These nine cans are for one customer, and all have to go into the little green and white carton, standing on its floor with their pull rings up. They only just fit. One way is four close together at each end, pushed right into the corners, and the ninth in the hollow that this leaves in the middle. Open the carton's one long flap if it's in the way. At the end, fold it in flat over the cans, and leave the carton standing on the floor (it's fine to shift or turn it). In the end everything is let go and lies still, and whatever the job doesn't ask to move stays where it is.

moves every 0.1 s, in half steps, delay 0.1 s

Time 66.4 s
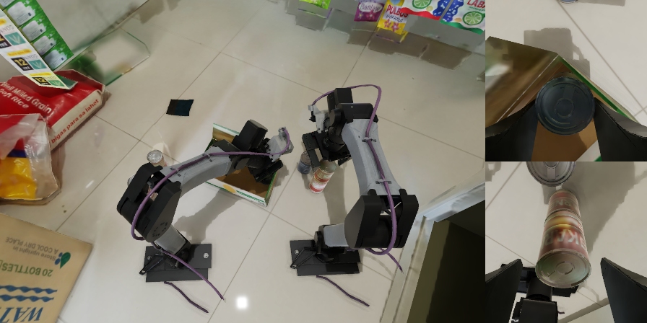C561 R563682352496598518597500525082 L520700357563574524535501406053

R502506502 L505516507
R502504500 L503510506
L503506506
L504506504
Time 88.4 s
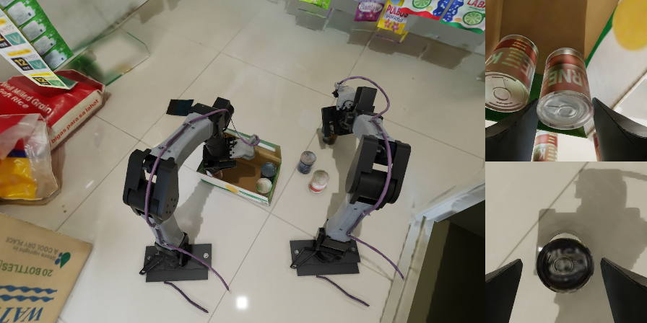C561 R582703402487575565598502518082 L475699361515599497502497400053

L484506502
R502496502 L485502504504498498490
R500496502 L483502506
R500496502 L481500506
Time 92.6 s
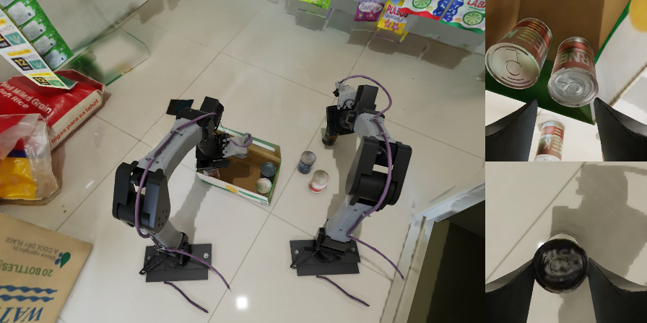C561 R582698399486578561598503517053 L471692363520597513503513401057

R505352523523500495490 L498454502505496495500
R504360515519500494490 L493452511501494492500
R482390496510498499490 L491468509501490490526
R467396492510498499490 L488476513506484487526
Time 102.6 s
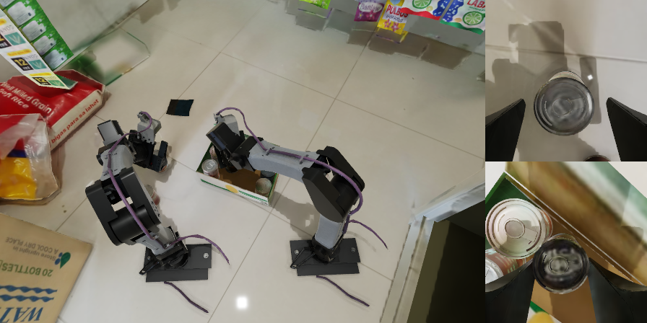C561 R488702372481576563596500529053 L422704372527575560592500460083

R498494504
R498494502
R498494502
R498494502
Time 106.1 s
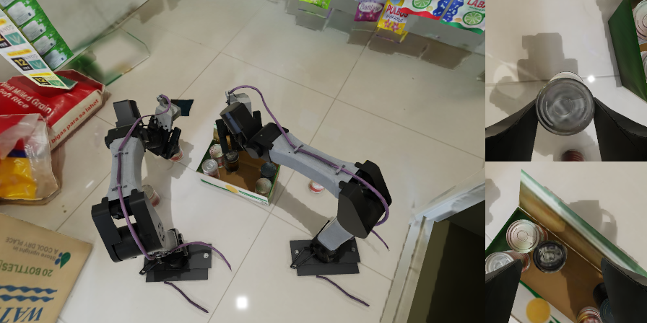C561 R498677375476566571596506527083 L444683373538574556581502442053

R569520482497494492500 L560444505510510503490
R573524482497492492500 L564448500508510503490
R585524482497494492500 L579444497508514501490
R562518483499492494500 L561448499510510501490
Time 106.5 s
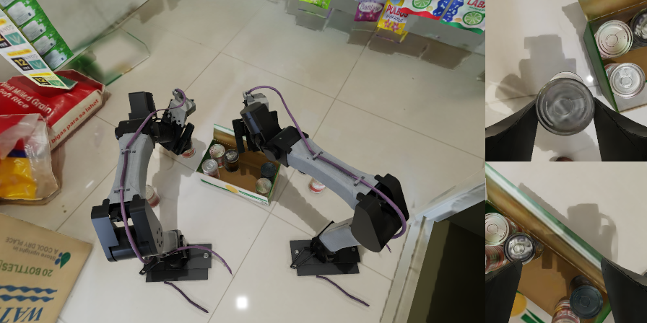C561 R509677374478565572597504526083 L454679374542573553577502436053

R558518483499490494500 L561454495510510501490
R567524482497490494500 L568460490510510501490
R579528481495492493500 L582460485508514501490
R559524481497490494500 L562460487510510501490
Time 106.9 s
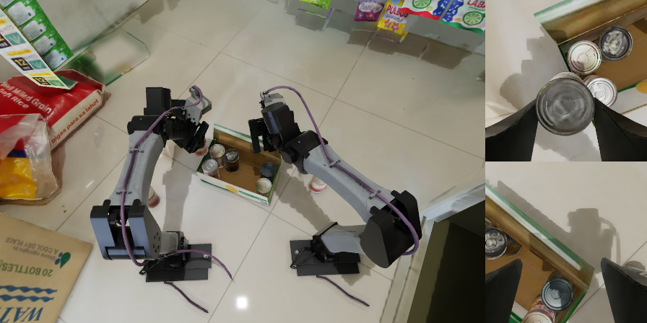C561 R522676374480564575597502524083 L467675372548573548570502428053

R555524480497488494500 L560464487510508501490
R561528479495488493500 L565470481510510501490
R573528480495490495500 L579470479510512499490
R553526480495490495500 L560470485510508499490
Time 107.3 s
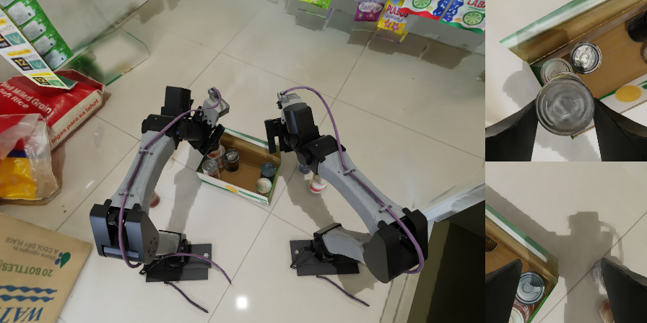C561 R535676375482562576597500522083 L479674369552574543563501422053

R551532478495488495500 L560470487510508497490
R557538476495486493500 L566472486512510497490
R567540478497488494500 L578472485512514497490
R545534479496486496500 L562474487510510497490
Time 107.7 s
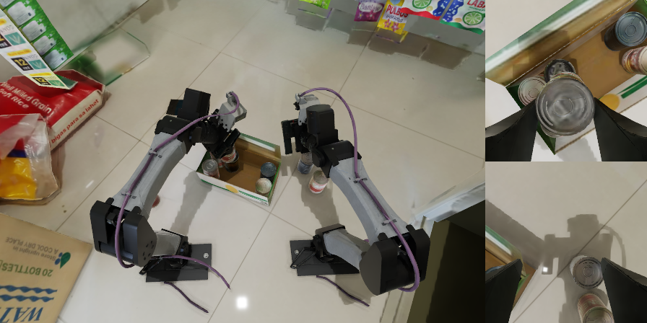C561 R545677374484562577598498521083 L489674366556573540557502418053

R526544481496484498500 L551482492508506497490
R516554482494486499500 L546488499508504499490
R516562480492488499500 L545494497508506499490
R512556481492488499500 L538494498506504499490
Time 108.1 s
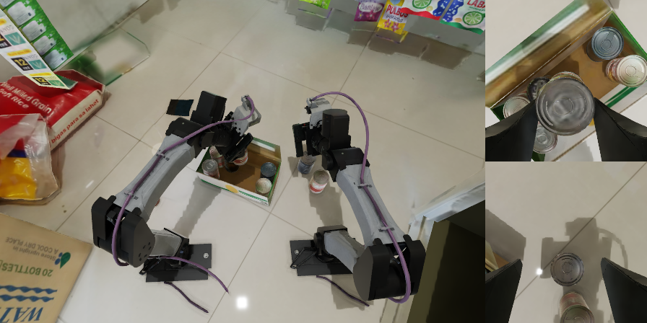C561 R553681373484561578597496522083 L499674363559572536550502413053

R508548483494488499500 L530492500508504499490
R504542482494490501500 L524494501506502499490
R498542482494490501500 L520496502506500499490
R494540483494490501500 L516502502506500499490
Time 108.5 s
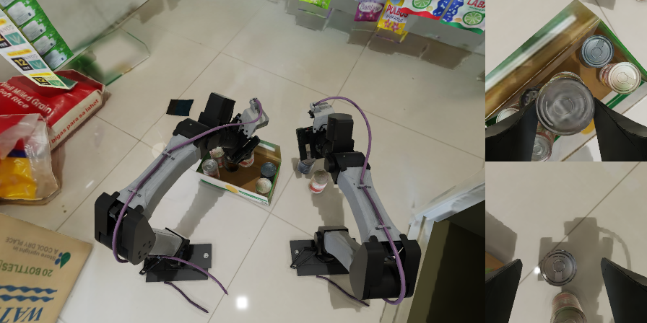C561 R555684373484561578597496523083 L502674362561572535548502412053

R492542483494492501500 L514506502506500501490
R494542483494492501500 L512514499
R494542481492494501500 L510518497
R494536481492494501500 L504518496
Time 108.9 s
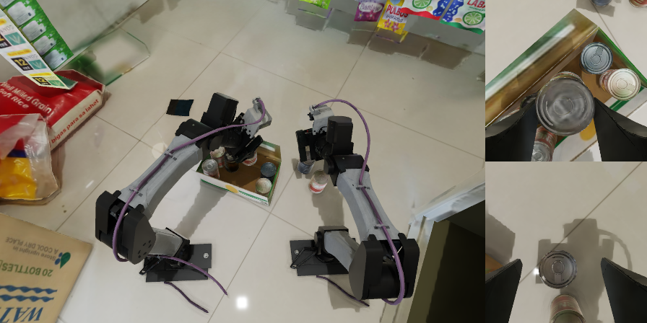C561 R555686373483560578597495524083 L505674363562570536547504412053

R494530483494494501500 L500516496
R494528483494494501500 L500512496
R494528483494494501500 L500512496
R494528483492494501500 L500512496
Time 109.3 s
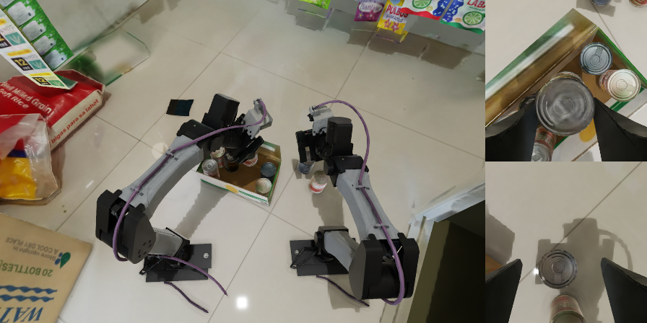C561 R555687373483560578597495524083 L505674362561571535547503412053

R494528483492494501500 L502510496
R494528483494494501500 L502510496
R494528483494494501500 L502510496
R494528483492494501500 L500510498
R494526483492494501500 L500510498
R494526483492494501500 L500510498
R494526483494494501500 L500510498
R494526483494494501500 L500510498
R494526483492494501500 L500510498
R494526483492494501500 L500508496
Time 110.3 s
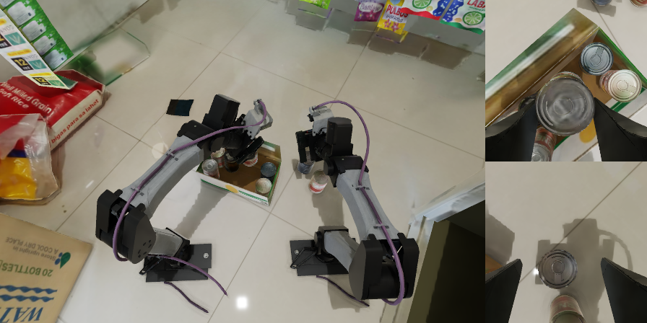C561 R555687373483560578597495524083 L505675362561571536547504412053

R494526483492494501500
R494526483492494501500
R494526483492494501500 L500496500
R494526483494494501500 L500496498
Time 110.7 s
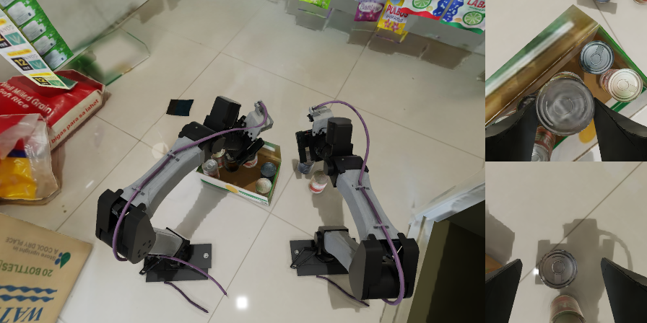C561 R555688373483561578597495525083 L505676362560571536547504412053

R497518488496496502500 L500496498
R499508494 L500496498
L500496498
R498502498 L500496498
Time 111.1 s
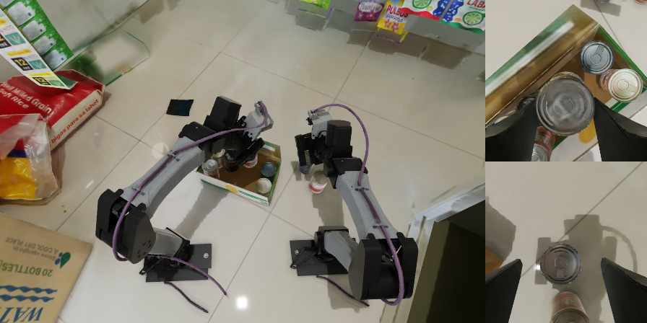C561 R554690372481562576596496527083 L505676362560571536547504412053

R498502498 L500494498
R498502498 L500494500
R500522498492500501500 L504512500498500502490
R500540496486500500500 L508530501491500505490
R500560496478500499500 L508552503485500508490
R501568494474500499500 L505570505480500512490
R501562494476500499500 L502576504487500509490
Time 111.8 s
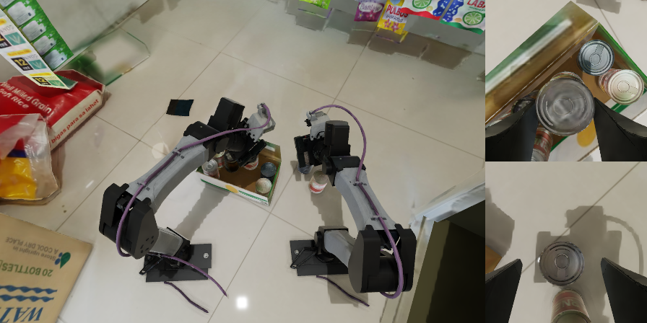C561 R554696371481569570596499527083 L506682362558575531547501412053

R501552494480500500500 L500578502494500503490
R500534496488500501500 L496574498498500500490
R500520496492500499500 L495568495498500500490
R500510498 L493558493498500500490
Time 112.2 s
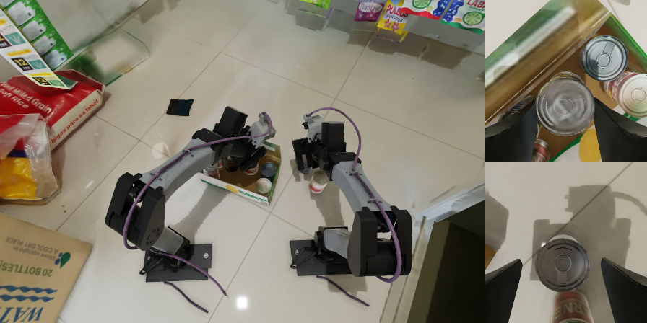C561 R554702371481574565596500527083 L506693363558575531547501412053

R500508498 L500546498
R500508498 L504536500498500500490
R500508498 L506524503
R500508498 L508516501
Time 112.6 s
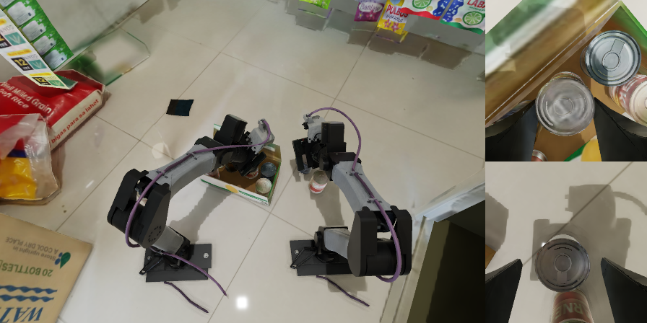C561 R554702371481574565596500527083 L506699363558575532547501412053

R500508498 L512512501
R500508498 L515510506
R500504500 L511506507
L513502510
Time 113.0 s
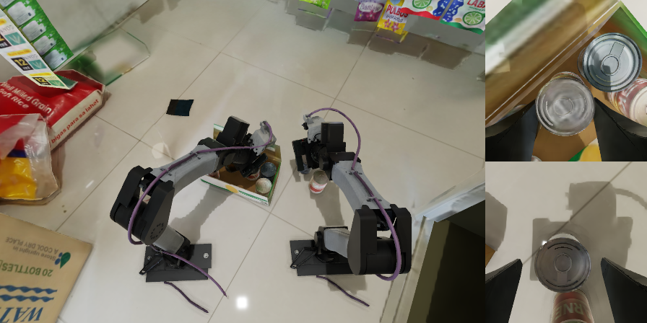C561 R555703370481575564596501527083 L508702363558576530547500412053

L518496514
L518494514
L514490516
L512490516
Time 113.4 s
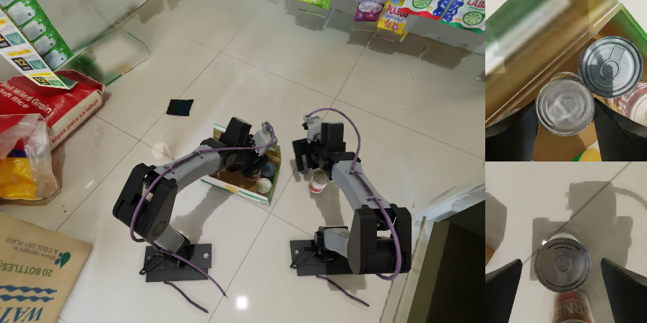C561 R555703370481575564596501527083 L509703363557576530547500412053

L513490514
L511490513
L511490513
L511490513
L511490513
L511490513
L509490509
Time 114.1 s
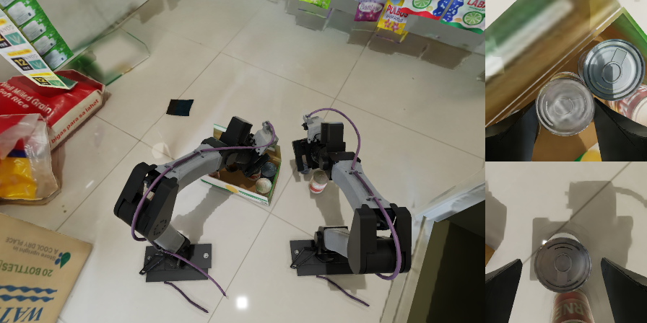C561 R555703370481575564596501527083 L509703364557576531548500412053

L507490507
L507490507
L507490507
L507490507
L507490507
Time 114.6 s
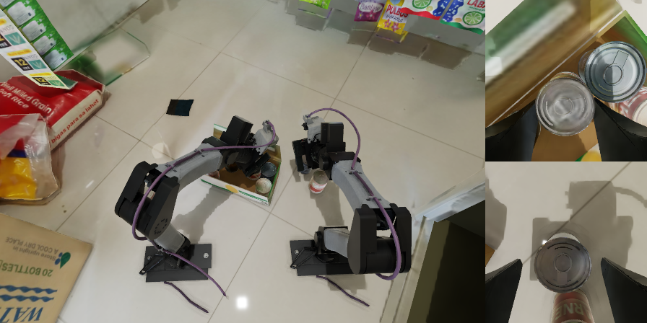C561 R555703370481575564596501527083 L510703364557576531548499412053

L505490505
L505492505
L504492504
L504492504
R500498502502500500460 L504492504504500498514
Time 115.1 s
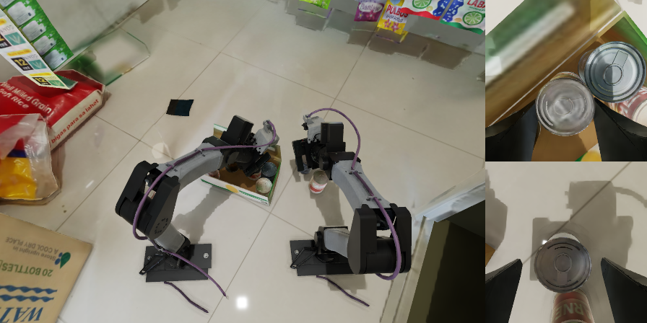C561 R555703370481575564596501527083 L510703364557576531548499412053

R500498502500500500460 L504492504504500498505
R500500500500500500475 L502494502
R500500500500500502488 L498496504
R500500500500500502487 L496500502
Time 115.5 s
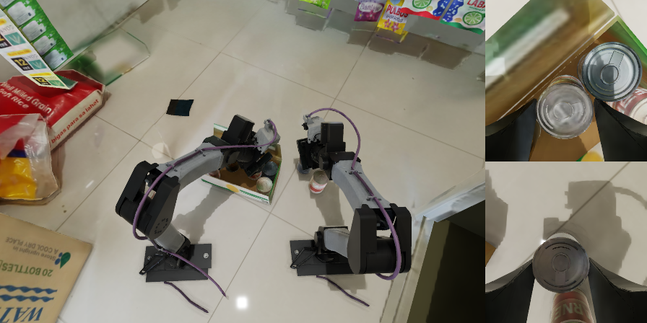C561 R555703370482575564596500527053 L511702365558575531548500412057

R498500500500498502487 L496500502
L496500500
L496480502506500497500
L496458502511500493500
R500478504510500501490 L498430502515500492500
R499456506518500502490 L498404502520498488500
R498412504518502502490 L480404496513498493526
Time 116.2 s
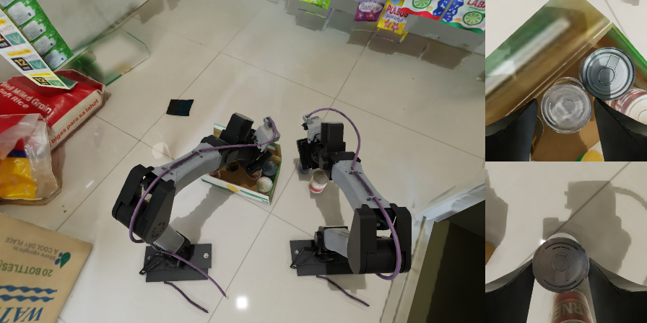C561 R555703370482575564596500527053 L511696366560572535548502412057

R498374504518504502490 L457416487506496499526
R485364504518510504490 L436456480497488508515
R474368501522516505490 L424482481493480511500
R469398486515518506490 L425498483492478513500
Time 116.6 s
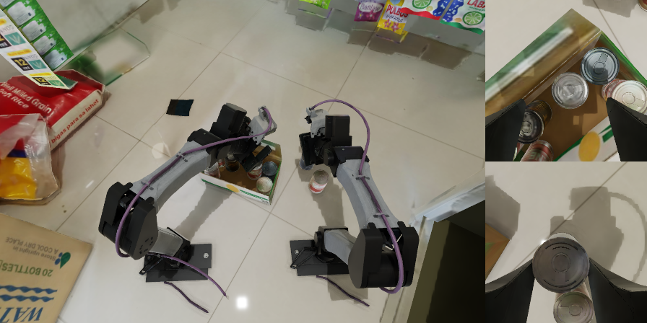C561 R554689368482574565596500526053 L507682364560570538550505413083

R463426472511524505490 L415504484492476513500
R460438465509530505490 L404506479492474513500
R455440456509534507490 L394510474490472513500
R475446477513532508490 L420518475491480511500
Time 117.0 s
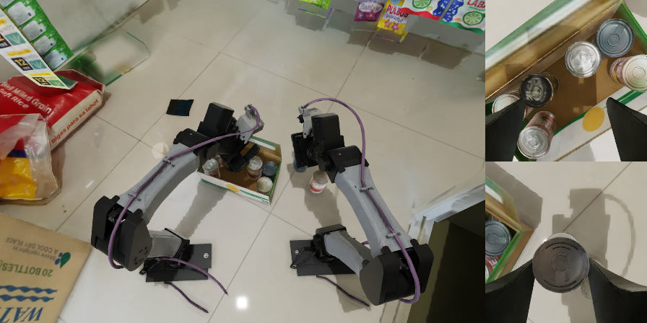C561 R544681359486575564598500522053 L494679362551573544560506420083

R474446481515536508490 L419530470488480513500
R467448474513538508490 L412538463484480516500
R452444464513538510490 L396538460482476518500
R469448486515538512490 L421530467488484515500
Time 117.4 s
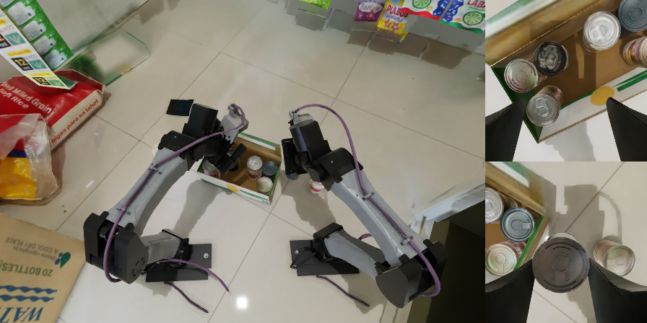C561 R538678352491576565599499515053 L484679360545577546567506426083

R464454502517542512490 L421532467488484515500
R451462504513542510490 L412536459484484514500
R432462500513542512490 L398536456482480516500
R453462509514538514490 L426532463486486513500
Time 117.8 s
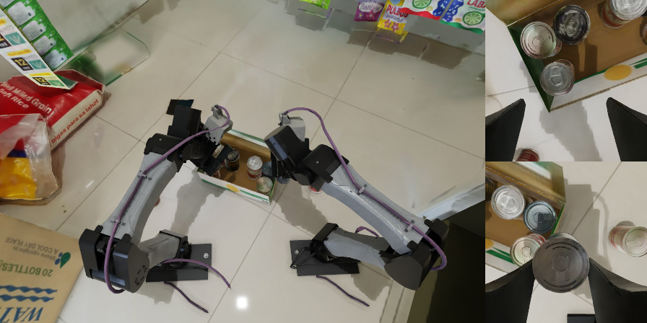C561 R529675348499576565600499504053 L472678357536580548574507433083

R451464522518540516490 L428532463486486513500
R442466529516538514490 L418534458484484514500
R424472533515536512490 L405534455482480516500
R446476528515530512490 L430530462486488513500
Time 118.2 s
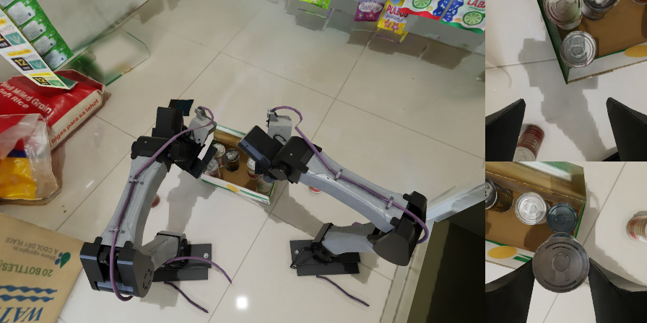C561 R519673349506576564599501490053 L460679354528583548580508440083

R448476528514532514490 L430530460486488513500
R446472530515532512490 L423530457484486512500
R427476536515534512490 L409528453482482514500
R446482528515526510490 L436526460485488510500
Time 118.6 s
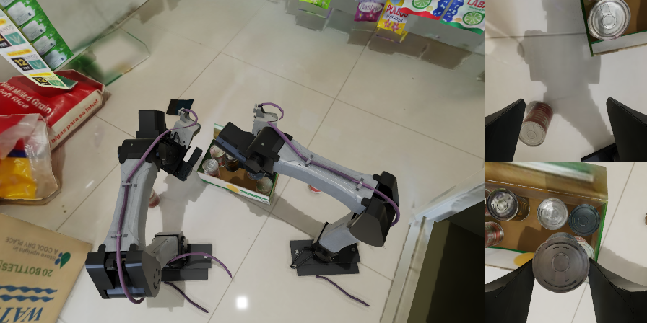C561 R508673352514577562597502476053 L447680351517587547586510449083

R453486525515524512490 L436522462487490511500
R457486525515522510490 L428520459487486511500
R450488528515522510490 L420518458484484512500
R461500522513518508490 L424520461482480514500
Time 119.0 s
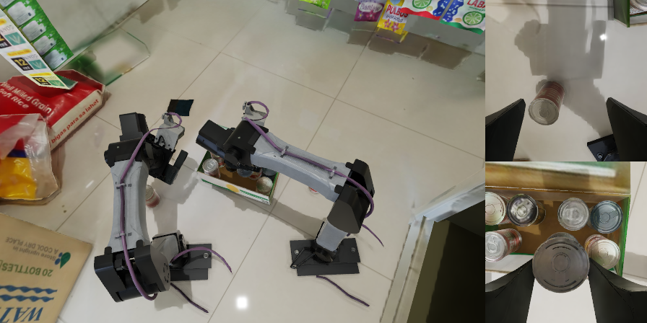C561 R500674355517578561594504467053 L435681347508589545589513457083

R474506517513514506490 L430520466482476516500
R484496514515510506490 L451520468482480512500
R490488513516508504490 L457526469485486508500
R492484513516506504490 L461532471489490505500
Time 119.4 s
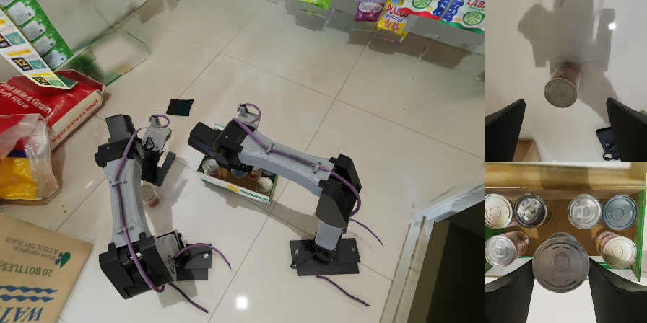C561 R497677355519578560593505463053 L427681345499591541592517465083

R494484513514506502490 L463536472490494503500
R494484513514504502490 L471542470488496501500
R494484513514504502490 L480548467484498498500
R497480512514504502490 L488546468486500498500
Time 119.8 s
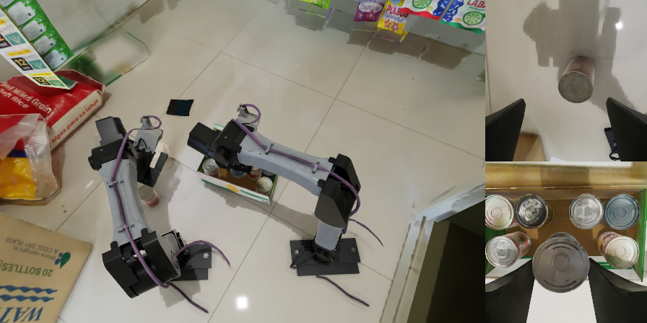C561 R497677355520578560593505463053 L421682344494591542593520469083

R497480512514504502490 L495546471486498496500
R497480512514504502490 L499548472486498496500
R497480512514504502490 L499550472486496496500
R495480511514504502490 L500552470486496496500
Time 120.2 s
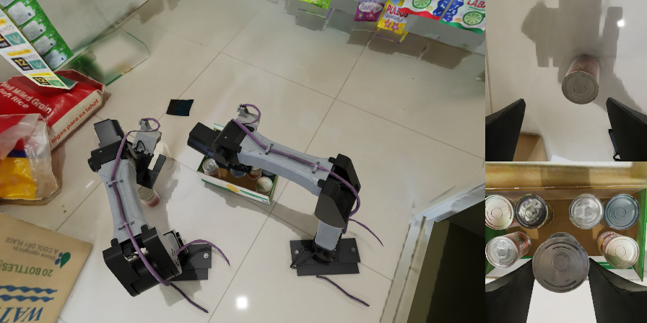C561 R497677355520578560593506462053 L420684344494591541593521468083

R497484510512502501490 L500546470486496496500
R499490508508502501490 L502540470486496496500
R501494506506502501490 L501536472486496496500
R499494506 L503536470486496496500
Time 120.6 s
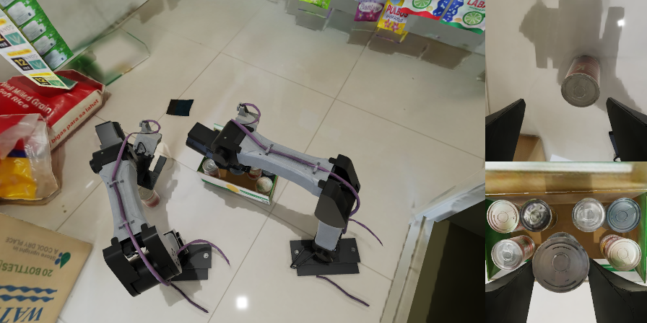C561 R497676356520576562592507462053 L419686344493591541593521469083

R500494504 L503534470486496496500
R500494504 L503534470488498497500
R500494504 L503534472488498497500
R500494504 L503534472489498495500
